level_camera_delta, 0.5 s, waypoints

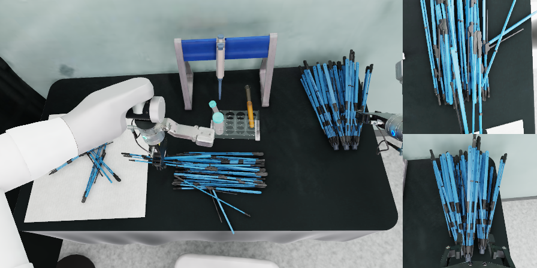R 398 694 366, 4 77 64, 100 2 -9, 40. L -183 763 278, -2 99 -13, -11 -13 -99, 26. Camera 876, -8 90 42, 100 9 0

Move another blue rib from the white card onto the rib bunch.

R500500500500500500499 L612510488495493501474
